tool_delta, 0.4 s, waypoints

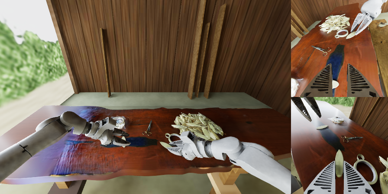R 150 587 484, -54 63 56, 57 -22 79, 23. L -107 548 504, 68 65 33, 26 20 -94, 46. Base. Camera 638, 0 46 89, 100 0 0

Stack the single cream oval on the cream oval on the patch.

R554471546537507458494 L541516551489505521499 B500500501
